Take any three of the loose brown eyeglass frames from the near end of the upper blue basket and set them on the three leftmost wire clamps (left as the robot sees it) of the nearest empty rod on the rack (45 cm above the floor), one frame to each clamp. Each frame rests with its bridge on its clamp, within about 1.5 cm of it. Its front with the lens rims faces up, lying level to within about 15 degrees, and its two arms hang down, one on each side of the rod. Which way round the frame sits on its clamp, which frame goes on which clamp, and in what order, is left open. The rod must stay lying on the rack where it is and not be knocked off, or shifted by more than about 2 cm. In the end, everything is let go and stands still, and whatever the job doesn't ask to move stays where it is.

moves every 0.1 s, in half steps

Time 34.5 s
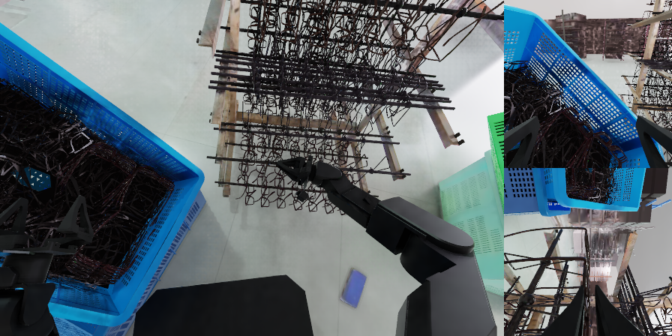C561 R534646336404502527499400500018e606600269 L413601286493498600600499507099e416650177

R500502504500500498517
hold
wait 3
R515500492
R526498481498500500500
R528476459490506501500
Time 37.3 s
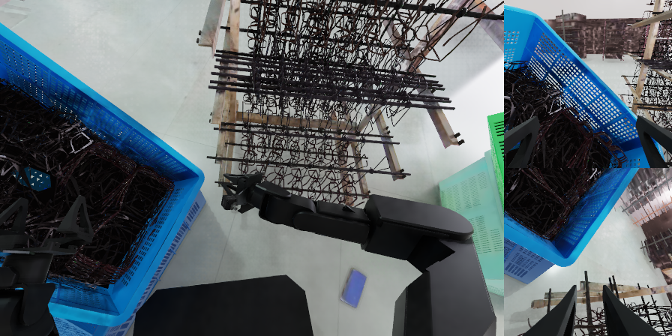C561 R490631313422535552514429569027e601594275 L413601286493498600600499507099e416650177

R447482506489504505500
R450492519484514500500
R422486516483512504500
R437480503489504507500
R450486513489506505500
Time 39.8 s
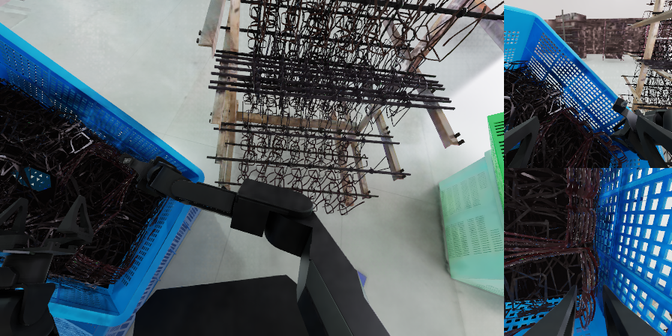C561 R430651326440565546545480587027e534609287 L413601286493498600600499507099e416650177

R493522513494506501500
R491518509496504502500
R486516503
R486516501
R490516503
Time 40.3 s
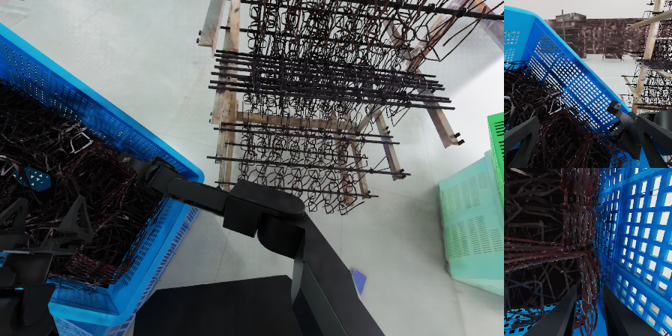C561 R427656329441566546546481586027e529609286 L413601286493498600600499507099e416650177

R492516501
R492516501
R492514499
R494510497
R498506498
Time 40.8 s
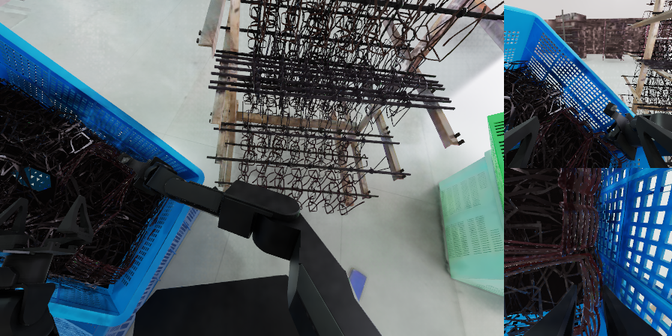C561 R425658329441566547547481586027e527610285 L413601286493498600600499507099e416650177

R500504498
R500504498
R500502496
R500502496
hold
hold
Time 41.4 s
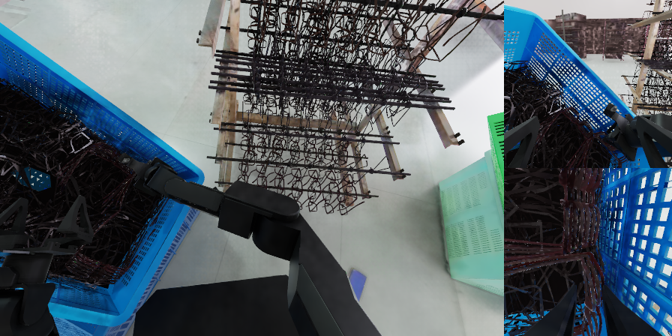C561 R426658329441566546547482586027e527610285 L413601286493498600600499507099e416650177

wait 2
R498504500
R496508500
R496512500
R494512499
R494506499498500500495
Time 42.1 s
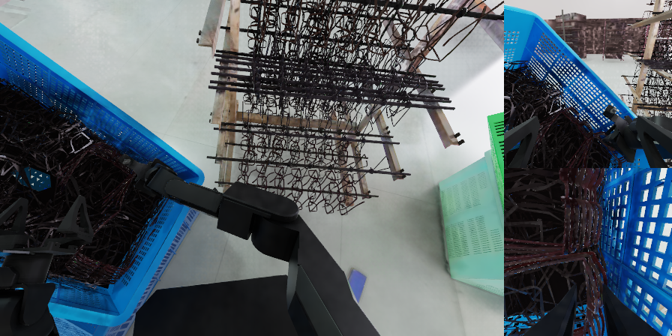C561 R425660329440566545547483587026e526610284 L413601286493498600600499507099e416650177

R496502500498500500495
R500500502500500500490
R500500502500500500490
R500500504500502500490
R500500504500502500493
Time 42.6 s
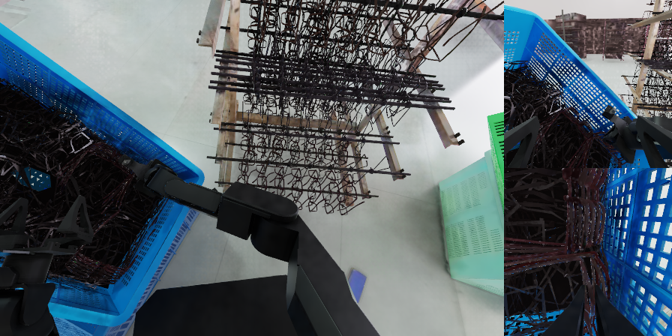C561 R425660328440566545547484587009e526610284 L413601286493498600600499507099e416650177

R500500502500500500495
R498500500500500500495
R500500502500500500495
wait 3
R504488498502500500505
R509478495
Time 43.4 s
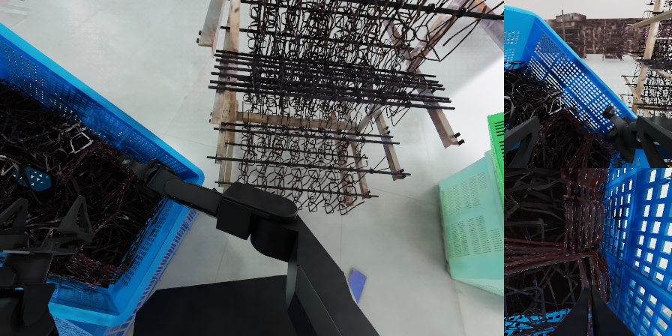C561 R425660329440566545547484587003e525610284 L413601286493498600600499507099e416650177

R515456490
R524436486
R527412489508494503500
R525392489514492503500
R524372484524488505500
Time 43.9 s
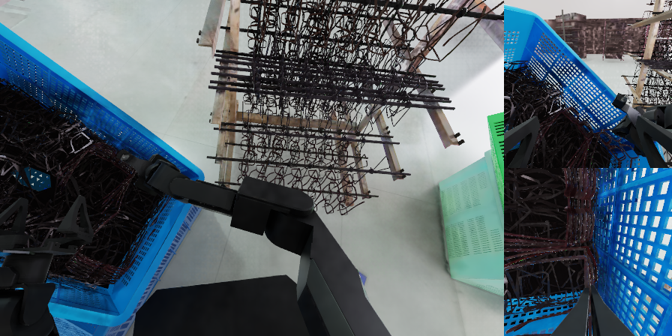C561 R431649326442568545546482587002e534608287 L413601286493498600600499507099e416650177

R522360478530482505500
R531362475530480505500e561436531
R539366476532482503500e563434529
R563388472532482501500
R576408462532480501500
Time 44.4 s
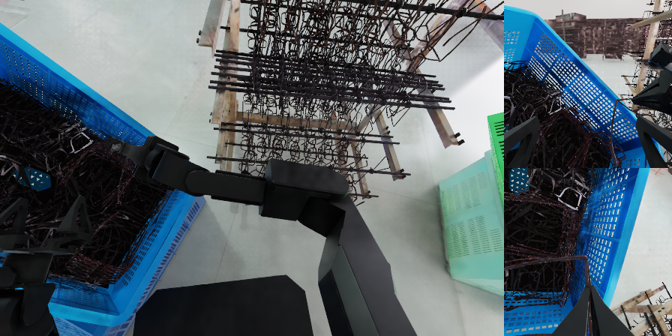C561 R442617322434553553536460585002e550594294 L413601286493498600600499507099e416650177

R586442467526484499500
R578464470522486500500
R570474469520488500500
R549484473512492499500
R551486475512490499500
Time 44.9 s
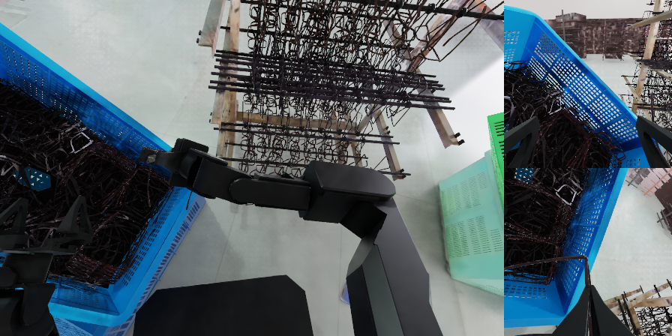C561 R459611319431547555529449581002e570591292 L413601286493498600600499507099e416650177

R559484472514488499500
R581486476516492500500
R558490482514494499500
R551492473512492499500
R554488467514488499500
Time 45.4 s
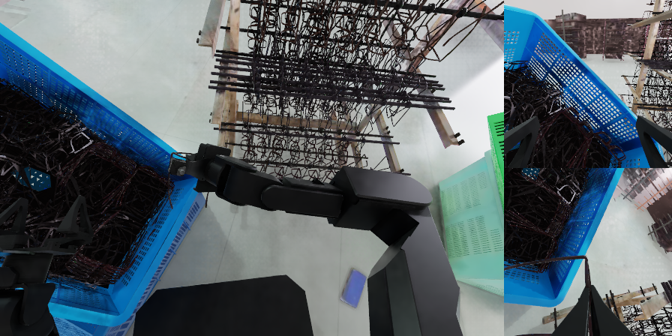C561 R472608316427540555524440576002e585588287 L413601286493498600600499507099e416650177

R579490472514490499500
R560496482510496499500
R553496475510494499500
R554494465514488499500
R582496470514492497500
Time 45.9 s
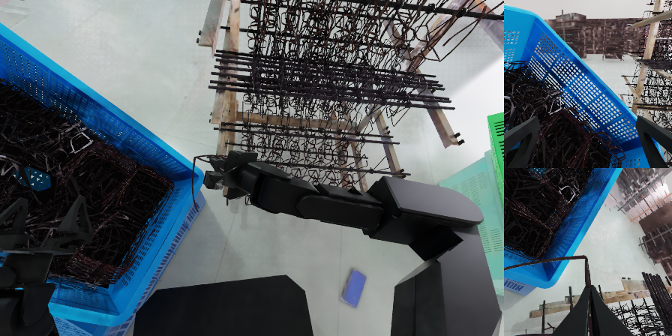C561 R488606313424534555521432570002e601584278 L413601286493498600600499507099e416650177

R562500480508496497500
R551498475508494497500
R552492467512488499500
R578494470514492497500
R560500480510498497500
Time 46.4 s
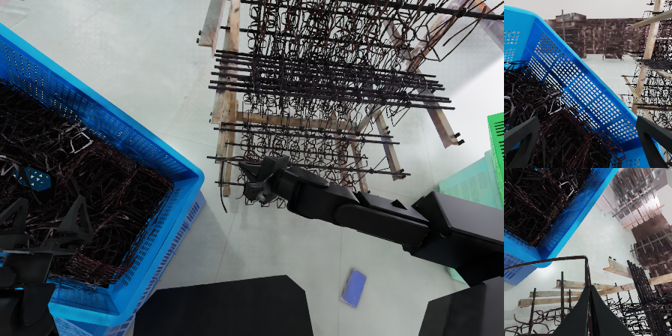C561 R504604311422530555517425564002e616578266 L413601286493498600600499507099e416650177

R549500473508494499500
R552494465512488499500
R579496472512494497500
R558500482508498497500
R549500477508494497500
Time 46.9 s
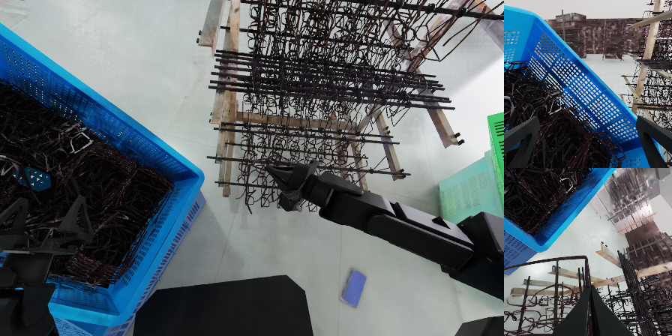C561 R518603308419525553514420558002e626573252 L413601286493498600600499507099e416650177

R550494467512488499500
R581498476512496497500
R558500482508498497500
R552500487510496497500
R556496484514490497500
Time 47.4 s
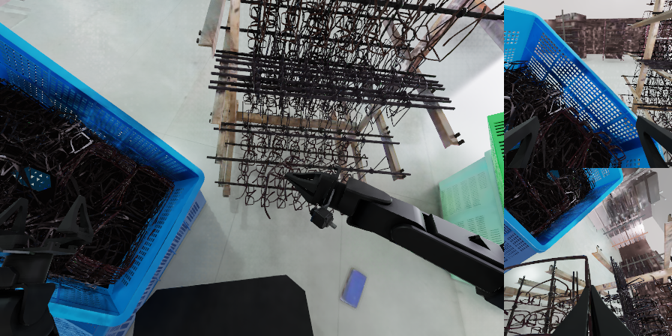C561 R528601303414519548510415551002e632568241 L413601286493498600600499507099e416650177

R587504495515498496500
R568506503511502495500
R554514518513498495500
R551508528523486496500
R559514536519494496500
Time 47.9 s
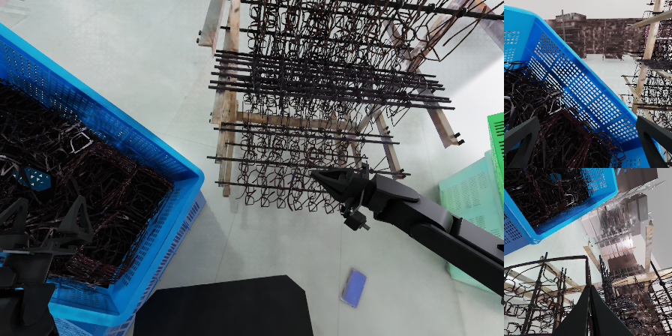C561 R544600306411511544506407537002e635564232 L413601286493498600600499507099e416650177

R548518555521496496500
R528520559524490497500
R519520564521492496500
R513520564519490496500
R515516570523490496500
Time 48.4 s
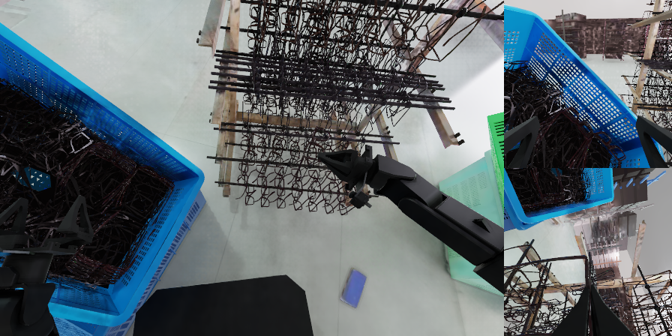C561 R550603319407505536502402518002e632569241 L413601286493498600600499507099e416650177

R512516578523492496500
R513532568520494498500
R516544560520496498500
R516560556517496496500
R513574534506498497500
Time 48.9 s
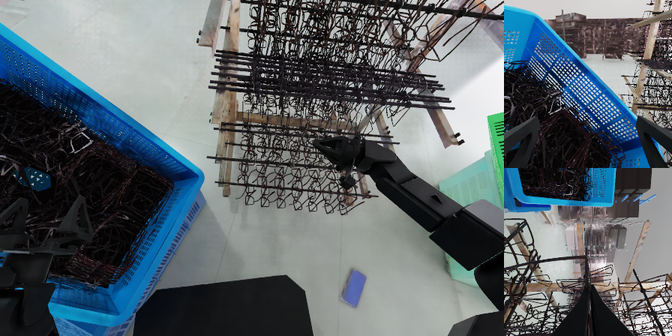C561 R552612334404499529502400501002e624579255 L413601286493498600600499507099e416650177

R512578515
R510584499
R508560499
R500562496
R503562494
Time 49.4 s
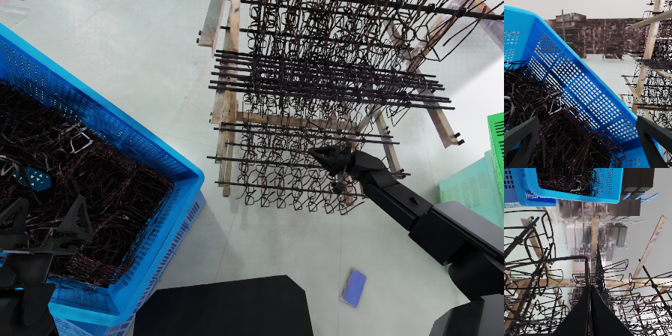C561 R553624335405498530502400500002e620586258 L413601286493498600600499507099e416650177

R503572494
R501564492
R503540494
R502532496
R500530496
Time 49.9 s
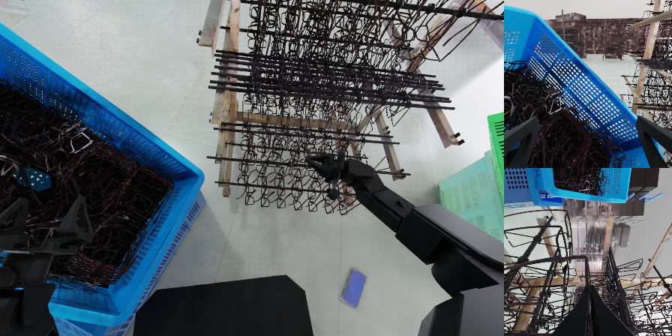C561 R554636335405499531501400500002e616593261 L413601286493498600600499507099e416650177

R499532494
R499528494
R501522494
R501520494
R499522494
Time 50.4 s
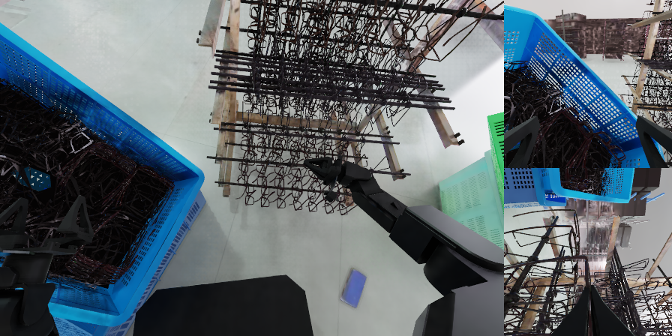C561 R555641335405499530501400501002e615595262 L413601286493498600600499507099e416650177

R499522494
R499516494
R499508494
R499506494
R499504494
R499506494
R499504494
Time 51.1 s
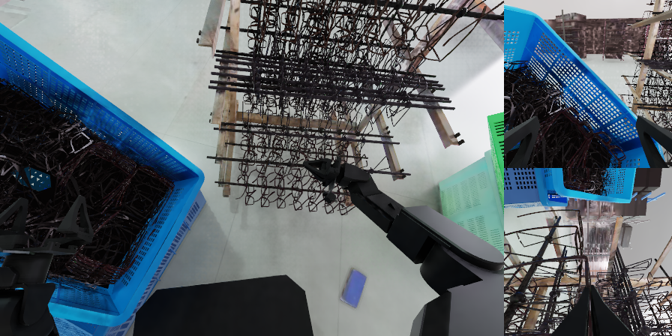C561 R555643335405499530501400501002e614597262 L413601286493498600600499507099e416650177

R498504496
R498502496
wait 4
R500504502502498498500
R497510506502496496500
R497516510
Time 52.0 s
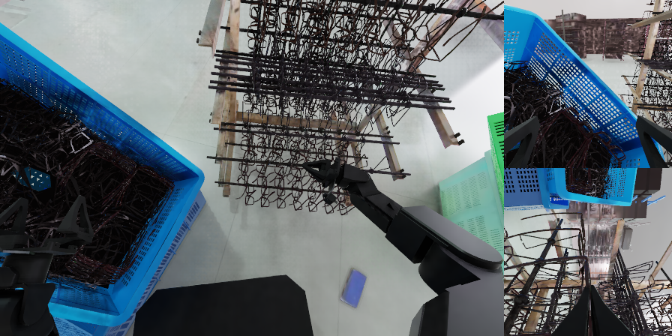C561 R554644334404500529500400501002e613597262 L413601286493498600600499507099e416650177

R497516514500498496500
R499512512
R501510510
R501508506
R501506506
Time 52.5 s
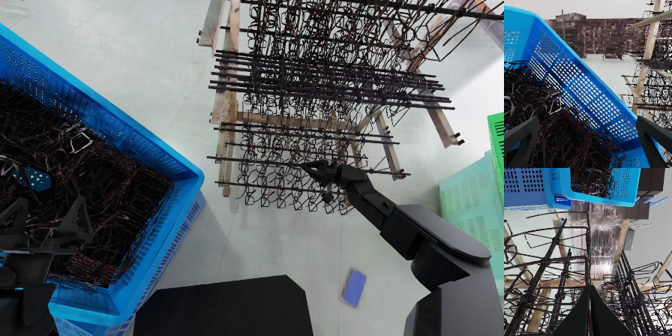C561 R554647336404501528499400501002e611599264 L413601286493498600600499507099e416650177

R500504504500498498526
R500502504500498498526
R500500504500500498517
R499500506
R500498504
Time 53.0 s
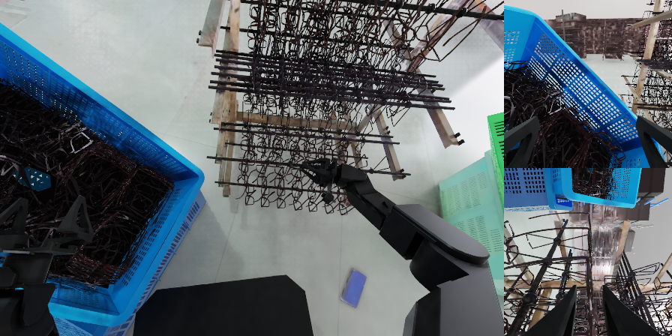C561 R554647336404502527499400501027e611599263 L413601286493498600600499507099e416650177

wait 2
R511500493
R522498484
R526488461500510500500
R530476441500520500500
R515474413498514500500
R492472419498510502500
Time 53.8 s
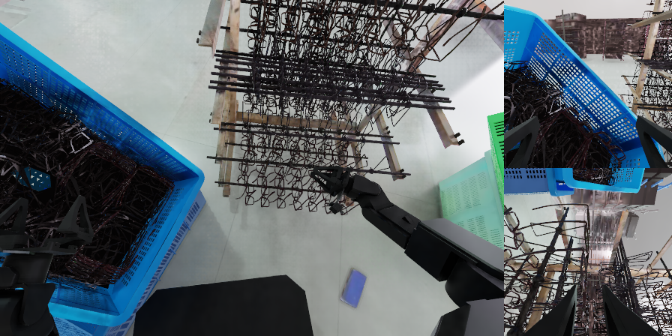C561 R562644328409504542496400500027e621593255 L413601286493498600600499507099e416650177

R479470431499506506500
R482474444499506506500
R490486459
R496486463498502502500
R495486469500506500500
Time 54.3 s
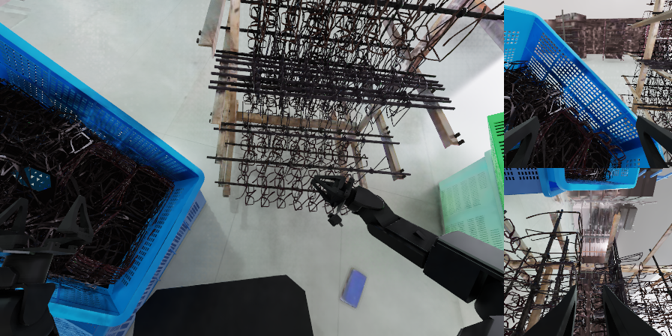C561 R560640320413502549497400500027e626588248 L413601286493498600600499507099e416650177

R496488465
R497490470498502502500
R497490476
R495490471500502502500
R497490474500504502500
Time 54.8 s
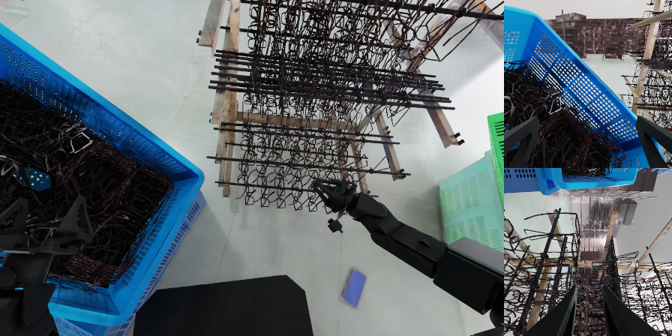C561 R560638316415502553498400500027e628586245 L413601286493498600600499507099e416650177

R497494476
R498494482
R499496490
R499496490
R499496490
R499496490
